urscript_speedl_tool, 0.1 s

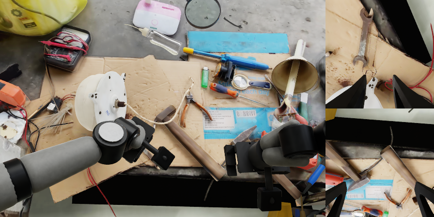R 245 654 162, -1 100 2, -100 0 -5, 89. L -30 735 222, 1 100 1, -55 1 -84, 33. Camera 844, 6 90 42, 100 -6 0

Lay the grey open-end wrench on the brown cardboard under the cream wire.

speedl(in_tool([0.000, 0.000, 0.000, 0.00, 0.00, 0.00]), a=5) # right
rq_move(2) # right
speedl(in_tool([0.004, -0.094, 0.120, -0.01, 0.00, 0.37]), a=5) # left
rq_move(159) # left
